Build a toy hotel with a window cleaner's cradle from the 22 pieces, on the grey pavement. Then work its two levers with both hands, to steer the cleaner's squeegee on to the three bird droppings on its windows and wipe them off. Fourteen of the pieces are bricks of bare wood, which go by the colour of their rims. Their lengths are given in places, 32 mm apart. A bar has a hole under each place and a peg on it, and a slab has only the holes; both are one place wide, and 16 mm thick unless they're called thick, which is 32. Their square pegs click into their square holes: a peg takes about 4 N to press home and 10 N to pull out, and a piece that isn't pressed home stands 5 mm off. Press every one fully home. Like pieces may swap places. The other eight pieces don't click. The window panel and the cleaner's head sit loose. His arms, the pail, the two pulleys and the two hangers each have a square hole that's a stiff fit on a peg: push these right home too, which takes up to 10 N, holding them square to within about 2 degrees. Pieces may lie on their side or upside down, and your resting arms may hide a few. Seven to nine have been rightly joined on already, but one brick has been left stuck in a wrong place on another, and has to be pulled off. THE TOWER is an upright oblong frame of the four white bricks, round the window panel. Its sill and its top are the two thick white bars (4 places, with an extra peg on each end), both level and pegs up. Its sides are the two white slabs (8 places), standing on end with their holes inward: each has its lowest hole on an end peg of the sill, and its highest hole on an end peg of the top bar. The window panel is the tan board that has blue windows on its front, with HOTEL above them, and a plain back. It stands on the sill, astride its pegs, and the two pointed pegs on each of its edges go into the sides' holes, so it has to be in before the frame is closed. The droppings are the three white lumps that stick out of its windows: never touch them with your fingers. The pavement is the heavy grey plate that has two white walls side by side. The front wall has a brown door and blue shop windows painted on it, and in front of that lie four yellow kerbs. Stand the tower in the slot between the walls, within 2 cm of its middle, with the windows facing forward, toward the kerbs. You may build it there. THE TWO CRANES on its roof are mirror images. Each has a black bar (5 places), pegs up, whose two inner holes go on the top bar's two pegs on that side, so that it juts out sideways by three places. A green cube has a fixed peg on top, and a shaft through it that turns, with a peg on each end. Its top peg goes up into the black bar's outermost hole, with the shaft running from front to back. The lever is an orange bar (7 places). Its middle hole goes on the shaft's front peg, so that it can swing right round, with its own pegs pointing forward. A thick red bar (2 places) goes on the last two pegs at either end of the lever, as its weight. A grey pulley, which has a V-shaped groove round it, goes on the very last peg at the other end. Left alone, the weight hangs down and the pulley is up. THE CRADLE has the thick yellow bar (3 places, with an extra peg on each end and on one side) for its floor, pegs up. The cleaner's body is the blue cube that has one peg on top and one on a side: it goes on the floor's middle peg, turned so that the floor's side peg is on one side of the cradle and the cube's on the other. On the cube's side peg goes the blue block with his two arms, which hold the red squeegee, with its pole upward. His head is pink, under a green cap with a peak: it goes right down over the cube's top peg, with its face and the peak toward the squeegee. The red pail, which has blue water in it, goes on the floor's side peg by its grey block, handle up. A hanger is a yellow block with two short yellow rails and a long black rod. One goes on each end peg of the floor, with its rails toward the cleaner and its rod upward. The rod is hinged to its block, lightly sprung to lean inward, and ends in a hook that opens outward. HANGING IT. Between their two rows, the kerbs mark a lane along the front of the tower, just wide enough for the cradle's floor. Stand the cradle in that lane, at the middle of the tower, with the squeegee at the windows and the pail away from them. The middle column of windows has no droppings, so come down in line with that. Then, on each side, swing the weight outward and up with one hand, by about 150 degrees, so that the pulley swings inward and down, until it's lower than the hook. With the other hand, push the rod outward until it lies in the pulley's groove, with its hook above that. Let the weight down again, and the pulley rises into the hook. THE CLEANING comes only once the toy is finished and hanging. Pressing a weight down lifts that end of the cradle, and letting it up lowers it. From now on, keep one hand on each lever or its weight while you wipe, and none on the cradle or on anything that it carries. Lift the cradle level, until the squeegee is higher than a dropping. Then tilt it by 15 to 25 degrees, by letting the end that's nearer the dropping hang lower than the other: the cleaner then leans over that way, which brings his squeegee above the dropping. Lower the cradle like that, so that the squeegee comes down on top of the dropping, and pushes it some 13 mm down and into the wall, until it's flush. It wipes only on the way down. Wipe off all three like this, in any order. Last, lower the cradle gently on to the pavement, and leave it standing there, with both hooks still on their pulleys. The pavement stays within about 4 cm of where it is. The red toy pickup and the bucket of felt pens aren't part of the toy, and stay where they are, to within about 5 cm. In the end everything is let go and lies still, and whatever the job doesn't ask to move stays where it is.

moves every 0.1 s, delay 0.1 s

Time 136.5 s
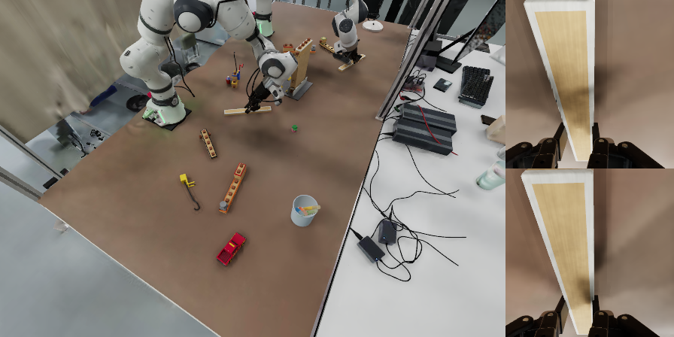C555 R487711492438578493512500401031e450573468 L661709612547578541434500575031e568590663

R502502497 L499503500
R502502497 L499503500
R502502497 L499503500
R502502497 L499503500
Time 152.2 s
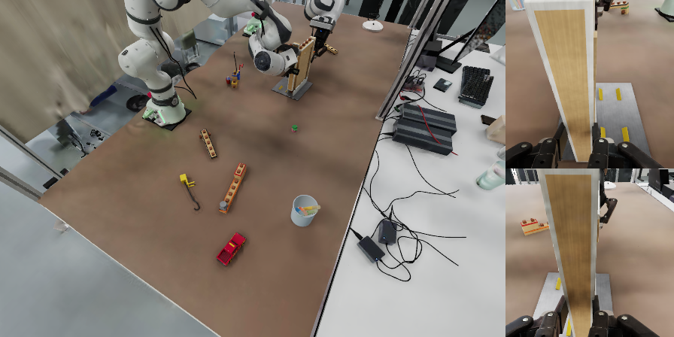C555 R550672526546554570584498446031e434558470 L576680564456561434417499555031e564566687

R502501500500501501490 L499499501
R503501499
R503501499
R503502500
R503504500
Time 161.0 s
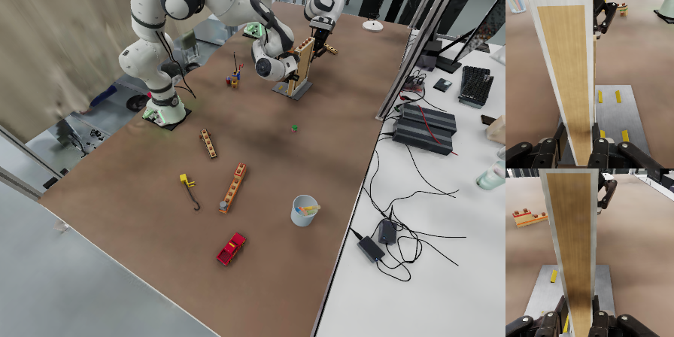C555 R551682528547555569583499444031e441564469 L575680563455560434417500556031e565566687

R501499503502499498490 L495500496497500501490
R501499502 L496500497497500501490
R501498502 L496500497
R501498502 L497500497
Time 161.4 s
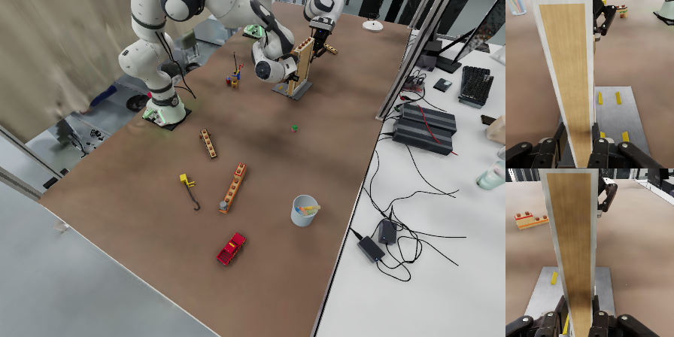C555 R551682528547553570583499445031e441564468 L575680562455559433417500556031e565567687

R501498502 L497500497
R501499502 L497500497
L497500497
L497500497
L497500497
L497500497
L497500497
L497500497
L496500497497500501490
L496499497496500502490
L496499497495500503490
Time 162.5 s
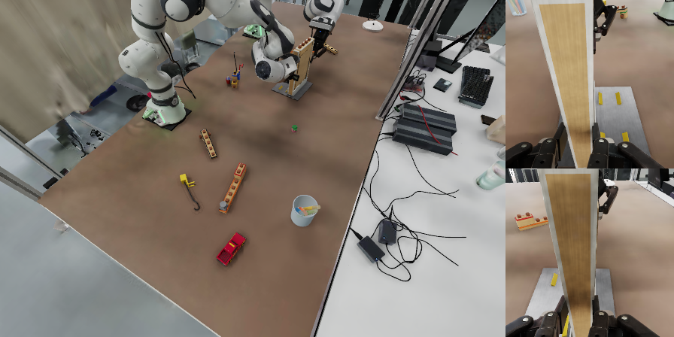C555 R551682528548553570583498445031e441564468 L575680562455559433417500556031e566567687

R501501501 L496498497494501503490
L496498497495501503490
R501501502 L496498497496501502490
L495498496496501502490
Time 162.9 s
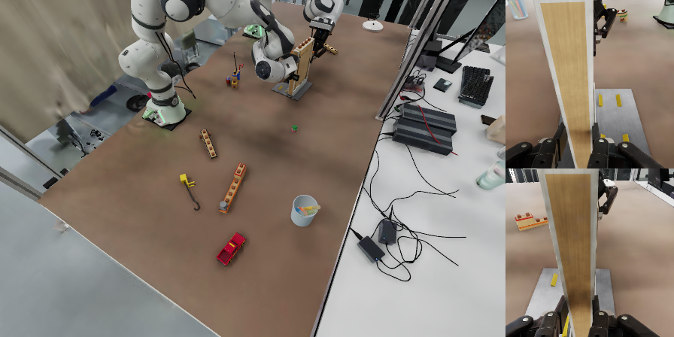C555 R551682528548553570583498445031e441564468 L575680562454557432417500556031e567568688

L495499496497501502490
L495499495497501502490
L494499495497501502490
L494499495497501502490
L494499495497501502490
L495499495497501502490
L495499495497501502490
L495499495497501502490
L495499495497501502490
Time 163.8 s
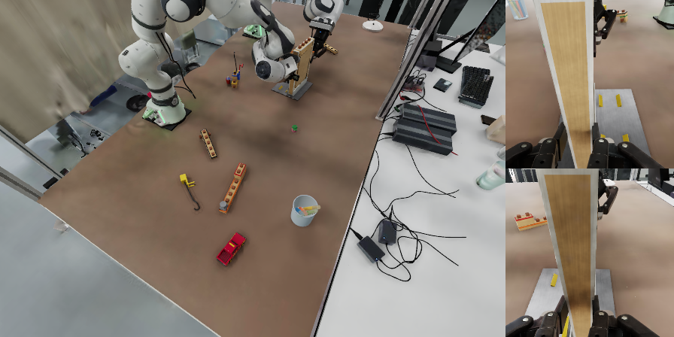C555 R552682529548553570583498445031e441564468 L575680562454557432417500556031e567568688

L495499495497501502490
L495499495497501502490
L495499495497501502490
L494499495497501502490
L495499495497501502490
L495499495497501502490
L495499495497501502490
L495499496
L496499497498501501490
L497499498
L497499499499501500490
L498499500
L499499501501501500490
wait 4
L498499500500501501490
L497499499499501501490
L496499498498501502490
L495499497497501502490
L495499497497501502490
L495499497497501502490
L495499497497501502490
L495499497497501502490
L495499497497501502490
L495499497497501502490
L495499497497501502490
L495499497497501502490
L495499497497501502490
L495499497497501502490
L495499497497501502490
L495499497497501502490
L495499497497501502490
R500499501 L496499497496501503490
R501499501 L496498498496501503490
R501499502 L497498499496501503490
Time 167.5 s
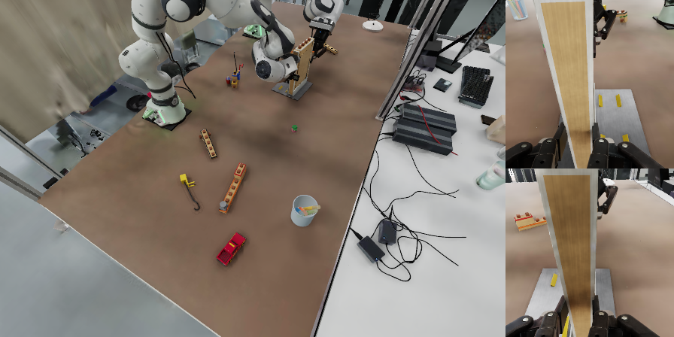C555 R552682529548553570583499445031e442564468 L575680562454557432417500556031e567568688

R501499502 L497498499495501503490
R502500503 L498498499495501503490
R502500503499500501490 L498497500495501503490
R502500503 L498497499496500503490
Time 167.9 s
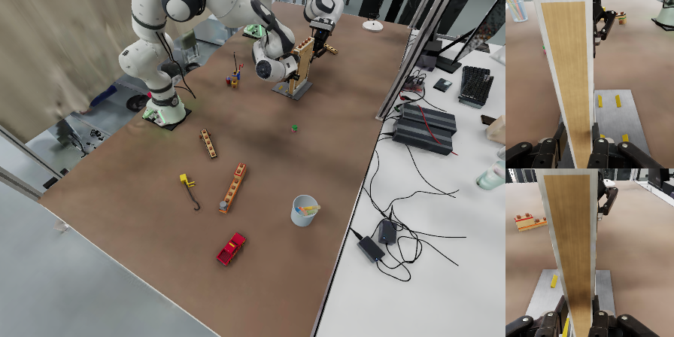C555 R552682529548553570583498445031e442564468 L575680563453555431417500556031e568568689

R502501503 L498497499496500502490
R502501503 L497497498496500502490
R502501503 L496497497496501502490
R502501503 L495497497496501502490
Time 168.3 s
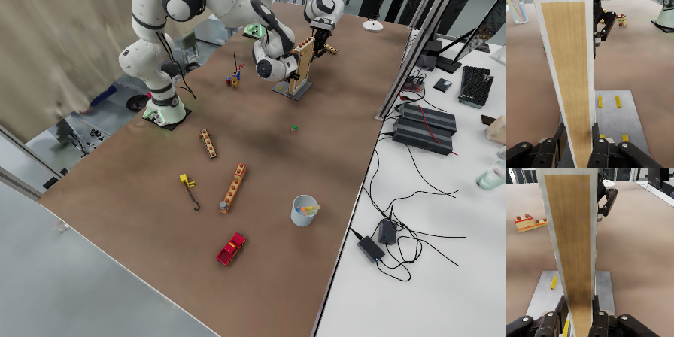C555 R552681530548553570583499445031e442564469 L575680563453555431417500556031e568569689

R501502503 L494496496497501502490
R501502503 L494496496497501502490
R501502502 L494496496497501502490
R501502502 L494496496497501502490
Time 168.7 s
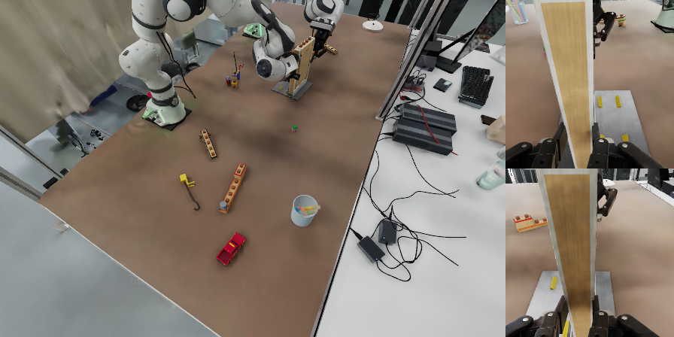C555 R553681530547553570583499445031e442564469 L575680563453554431417500556031e569569689

R501502502 L494496496497501502490
R500502501 L494496495497501502490
L494496495497501502490
L493496495497501502490
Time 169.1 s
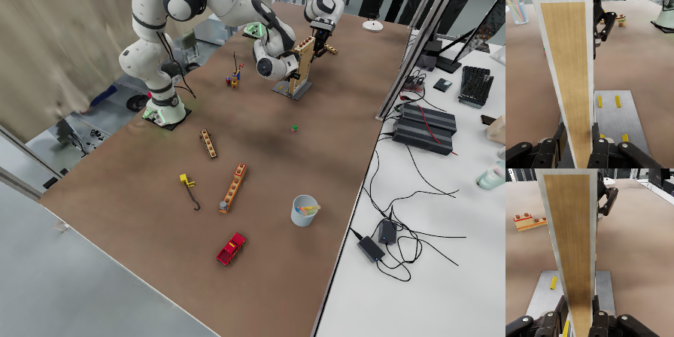C555 R553681530547554570583499445031e442565469 L576680563453554431417500556031e569569689

L493496495497501502490
L493496495497501502490
L493496495497501502490
L493496495497501502490
L493496495497501502490
L493496495497501502490
R501500502 L493496495497501502490
R502499504 L492496494497501502490
R503498506 L491496493497501502490
R504498508 L491496493497501502490
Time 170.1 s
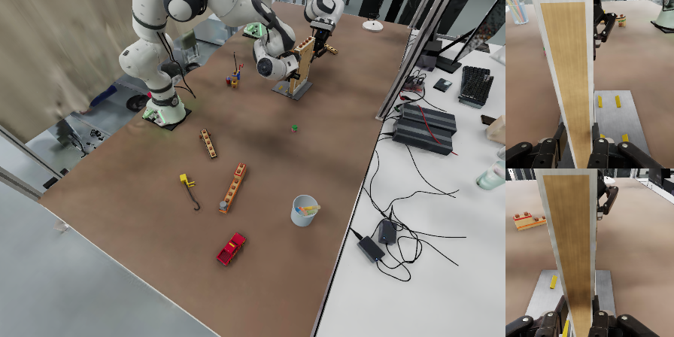C555 R553682531547554570583498445031e442565469 L576680563453554431417500556031e569569689

R505497509502499500490 L490496492497501502490
R506496511 L489496492497501502490
R506496512 L489496491497502502490
R506495513503499499490 L488496491497502502490
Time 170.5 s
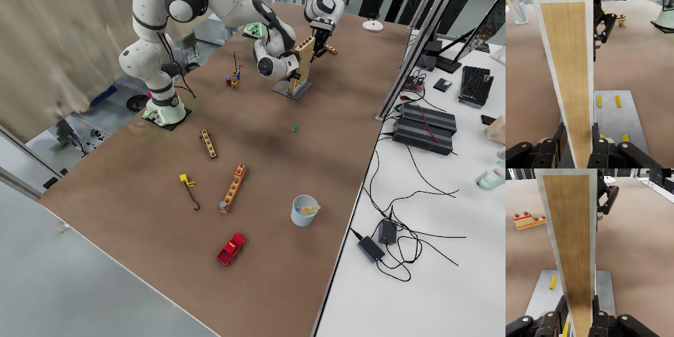C555 R553682531547554570583499445031e443565469 L576680563453554431417500556031e569569689

R507494515503499499490 L487496490497502503490
R507493516503499499490 L487495490496502503490
R506493516503499499490 L487495489497502503490
R506493515503499499490 L487495489497502503490
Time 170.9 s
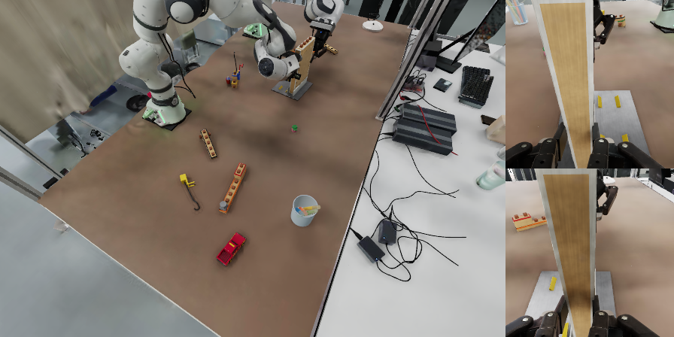C555 R554682532547554570583500445031e443566469 L575680563453554431418500557031e569569689

R506493515503499499490 L488495489497501503490
R506493515503499499490 L488495489497501503490
R506493515502499499490 L488495489497501503490
R506493515502499499490 L488495490497501503490
R506493515502499499490 L488495490497501503490
R505494515502499499490 L488495490497501503490
R505494515502499499490 L488495490497501503490
R505494515502499499490 L488495490497501503490
R505494515503499499490 L488495490497501503490
R505494514502499499490 L488495490497501503490
R505494514502499499490 L488495490497501503490
R505494514502499499490 L488495490497501503490
R505494514502499499490 L488495490497501503490
R505494514502499499490 L488495490497501503490
R505495514502499499490 L488495490497501503490
R505495513502499499490 L488495490497501503490
R505495513502499499490 L488495490497501503490
R504495513 L488495490497501503490
R504495513 L488495490497501503490
R504495513 L488495490497501503490
R504495513 L488495490497501503490
R504495513 L488495490497501503490
R504495513 L488495490497501503490
R504495513 L488495490497501503490
R504495513 L488495490497501503490
R503496511 L488495489497501503490
R502496508 L488496489498501502490
R500497506 L488496489
R499497504 L488497488
R498498502 L488497488
R497499499 L488498488499501501490
R496499497 L488498487
R494499495 L489498487500501501490
R493500493 L489499487
R492500491 L489499487501500500490
R492500490501500498490 L490500488
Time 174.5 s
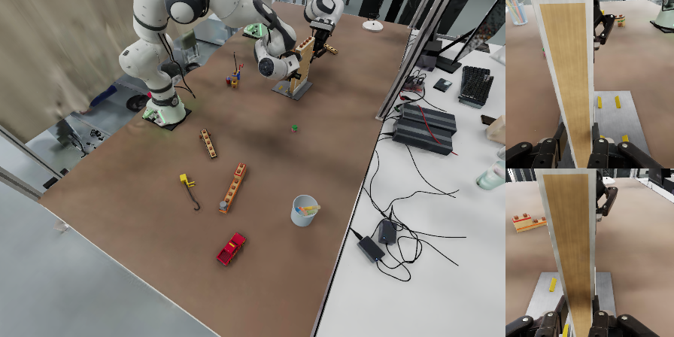C555 R554682532547554570583500444031e443566469 L575680563453554431418500557031e569569689

R491500488 L491500488
R492499490 L491500489
R492499490 L491500490
R492499490 L492500490
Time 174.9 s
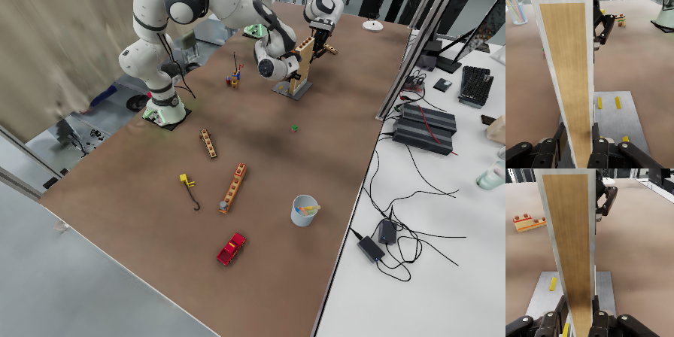C555 R554682531547553570583500445031e443566468 L575680562453555431417500556031e568569689

R492499490 L492500490
R492499490 L492500490
R493499491 L492500490
R493499492 L493500492
R495499494 L494501494
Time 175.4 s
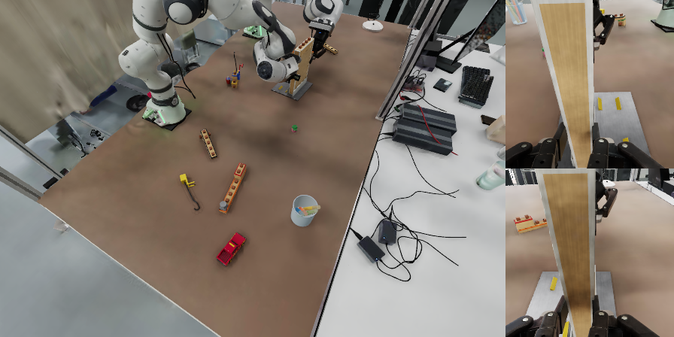C555 R553682530547552571583500445031e443566467 L573680561453555431418501557031e568569688

R497499496 L496500496
R499500498 L498500498
hold
hold
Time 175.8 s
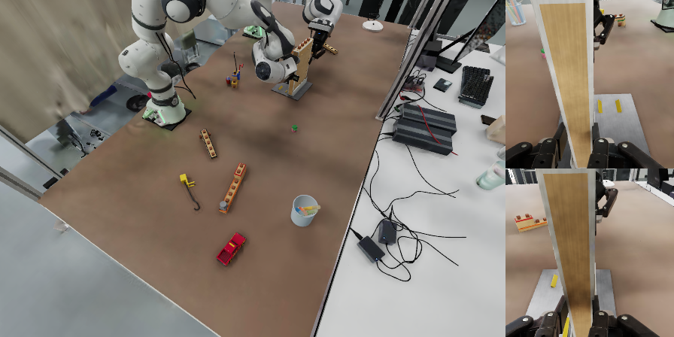C555 R552682529548552571583499444031e442565467 L573680559453555431418501557031e568569687

hold
hold
R500499500500500500514 L500500500500500500514
R499499499500500500512 L500500500500500500512
R499499499500500500512 L500500500500500500512
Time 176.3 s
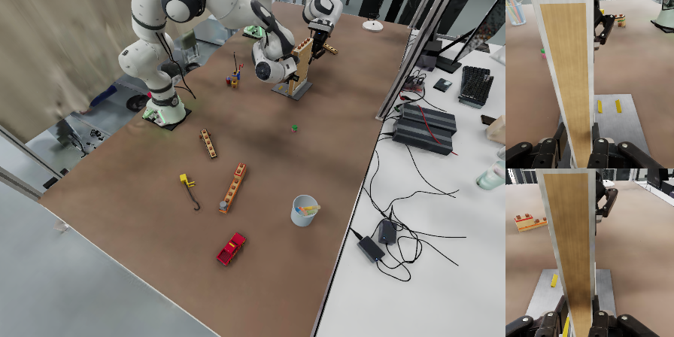C555 R552682528548552571583499445037e442564468 L572680559452555431418500557038e568570687

R499500500500500500506 L502499501499500499505
R496498497 L508493504
R493497494 L512489507
R489493488 L516484514
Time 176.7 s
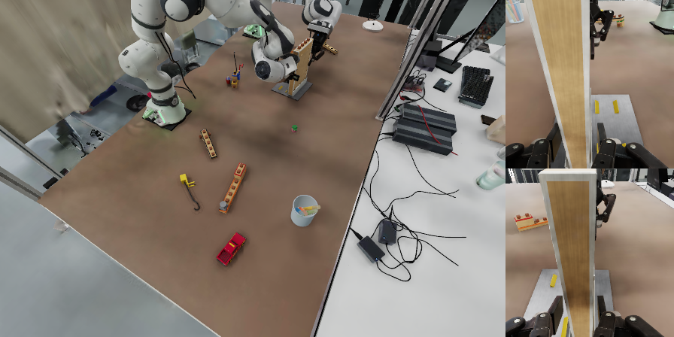C555 R551681528548552570583498445043e441564468 L571682559452554431418499557043e569570687

R486489483 L518479519
R482484477 L519474527
R479481473 L518471533500502498500
R473486468503503507500 L518478540507501499507
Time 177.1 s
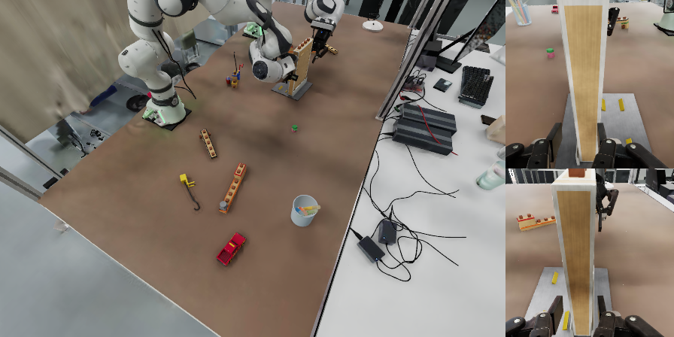C555 R548677522549552570583497444043e436560468 L578677562453553430417500555043e568568690

R467491464504504511500 L518486545513500500507
R469497471503504512500 L513491540513499501505
R467502471504505515500 L512497539515498501500
R466505471505505518500 L511501538517498502500
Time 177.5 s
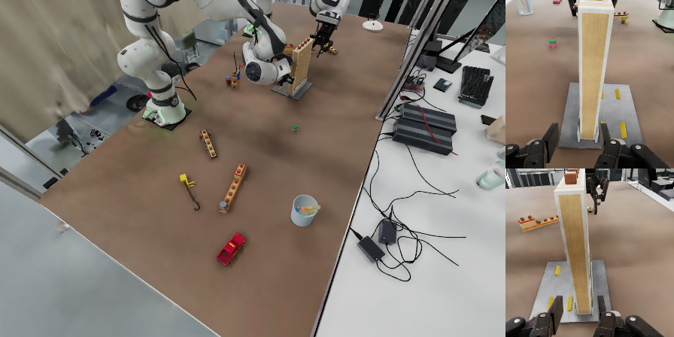C555 R541675512549553569580504440043e429555469 L583675571454560434416493553050e565564693

R466507471505505518500 L511503537518498502500
R465507468506506519500 L512503537519497502500
R465507466506507520500 L513503536519497502500
R466507468506507519500 L512501533518497502500
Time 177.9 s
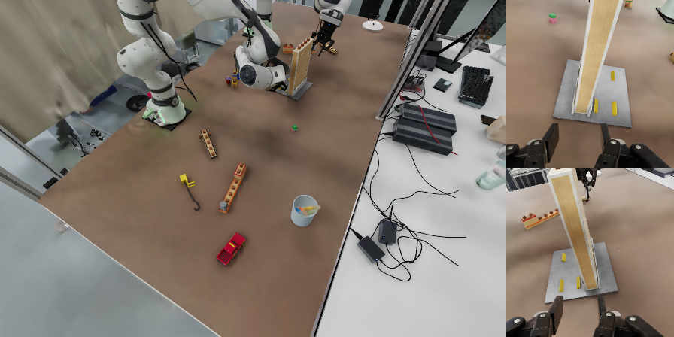C555 R534677504545557569575517437043e424553469 L587678579454568443414482548050e563562693

R466507467506507520500 L514500532518497502500
R465507467506507520500 L515500532519496502500
R467507469505507519500 L515499530518497502500
R467508468505507519500 L515500531518496502500
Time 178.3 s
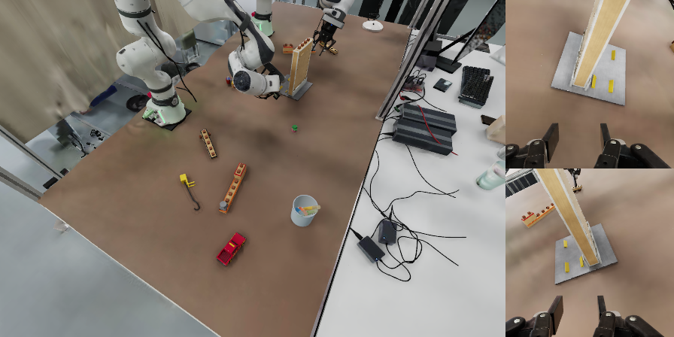C555 R524679492540560569565534432043e420551468 L591682588454577455413470539050e561561692

R466508467505508520500 L516500531518496502500
R467508468504507520500 L515500530517496502500
R467508467504508520500 L516500531518496502500
R466508466504508520500 L516500531519496502500
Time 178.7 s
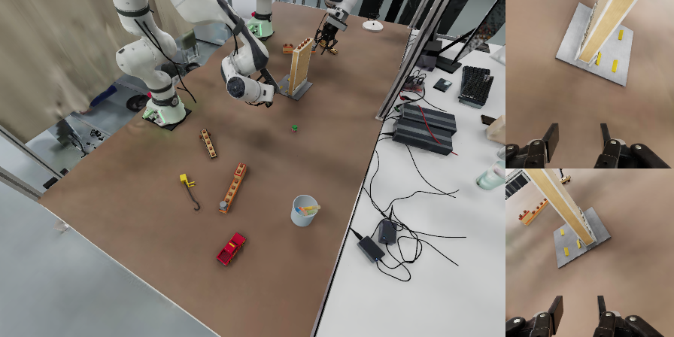C555 R516681483536563569554546430043e418550467 L595684595454582465412463529050e561561691

R468508468503508519500 L516500529518496501500
R467508466503509520500 L516501529518496501500
R466508465503509520500 L516503529518495501500
R468508467503508519500 L516503528517496501500
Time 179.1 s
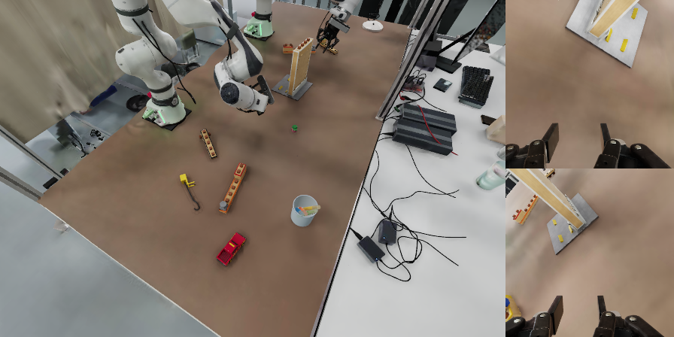C555 R506683471531567568538557427043e415550465 L600686604455587480411457515050e561562690

R467509466503509520500 L517505528517495501500
R467509465503509520500 L518505529518495501500
R468509467502509520500 L517505527517496501500
R468509465502509520500 L517505527518496501500
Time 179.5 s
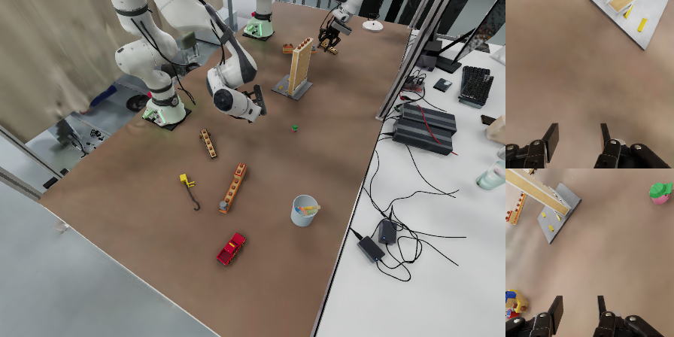C555 R497684462526569567521564426043e413550463 L604689611456589492410456501050e562564688

R468509463502509520500 L518505528518495500500
R471509464502509519500 L517504527517495500500
R471509462502509519500 L518504528518495500500
R471510461502510520500 L518504529518495499500
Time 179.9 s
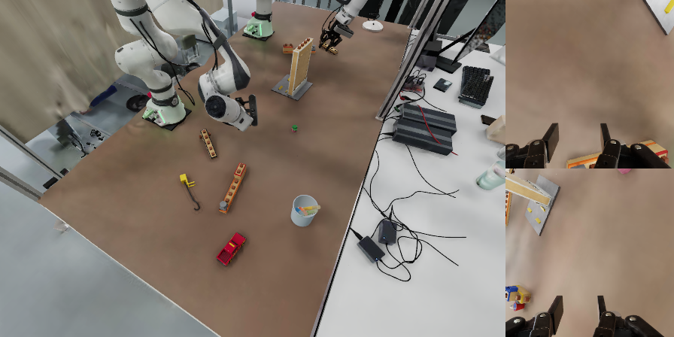C555 R487686452521572566504567426043e412550461 L608691619457590505410458488050e564566686

R473511462501509520500 L518504527518496499500
R473513461501509520500 L518504528518495499500
R472514459501510520500 L518504528518495499500
R473515461501509520500 L517503527517495499500
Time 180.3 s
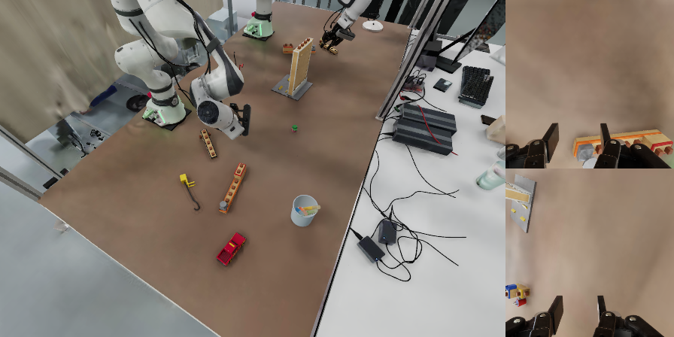C555 R478687442517574565486567427043e410550459 L613694626458589518411463475050e566570683

R472516459501510520500 L518503528518496498500
R471517457501510521500 L519503529518496498500
R473517459501510520500 L518503528517496498500
R472517458501510520500 L518503528518495497500
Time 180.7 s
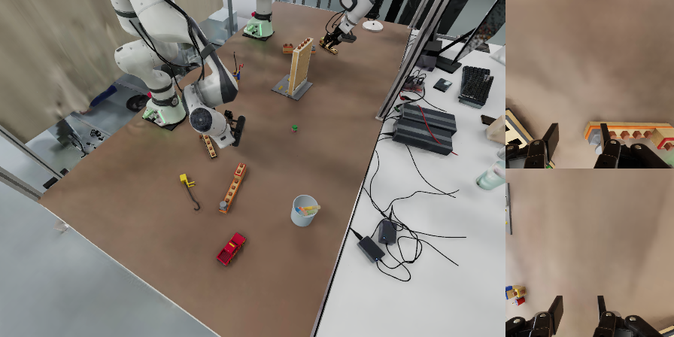C555 R471688433512576564471564429043e410551456 L617697633460587529411470465050e568573680

R471518457501510521500 L518503529518495497500
R472518458501510520500 L518502528517496497500
R471518457500510520500 L518502528518496497500
R469518456500510521500 L518502529518495497500
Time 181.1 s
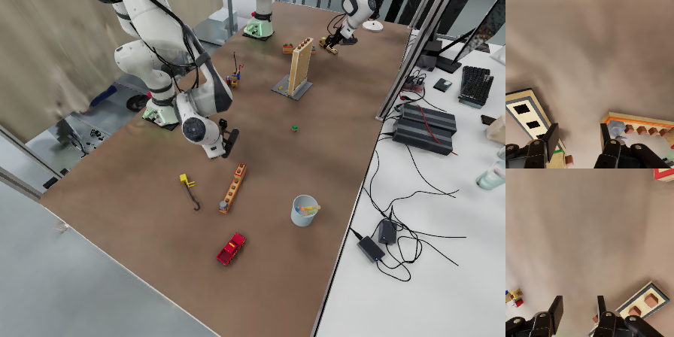C555 R462690422507577563452558434043e410553451 L622700641462582542413483455050e570578676

R470518458500510520500 L518502527517495498500
R470518456499510520500 L517502526517496498500
R469519455499510521500 L517501526516496498500
R470519457499510520500 L516500524515496498500
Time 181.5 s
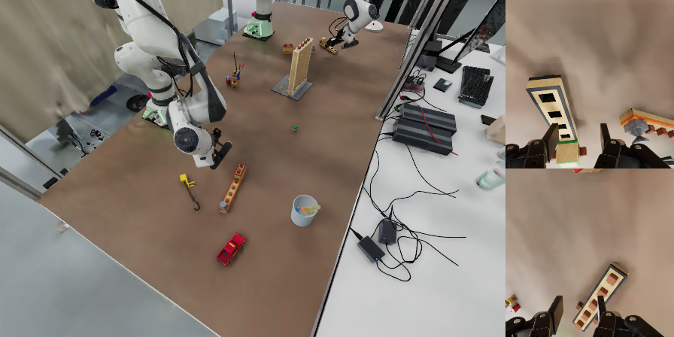C555 R454691413502578562439550439043e411555447 L626702648463577552415494448050e572583674

R469519456498510521500 L511498517511498500500
R467520455498511521500 L507495510506499501500
R469519457498510521500 L504493506503500502500
R468519456498510521500 L503491505502501502500
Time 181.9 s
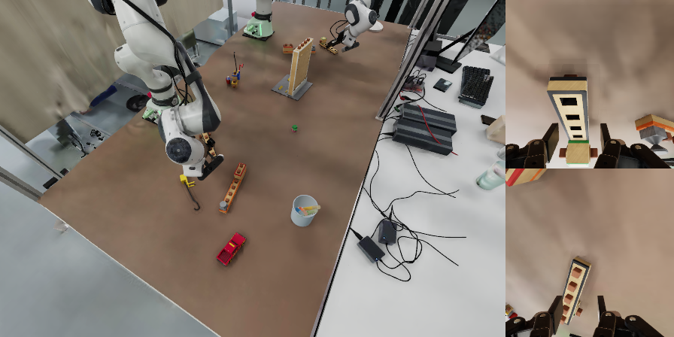C555 R444693402497580560424537446043e412558442 L628704651463573558416501445050e573588671

R467520455498511521500 L502490506502501503500
R468520456498510520500 L502490506502501503500
R468520456498510520500 L502492505501501503500
R470520459498509520500 L502496504
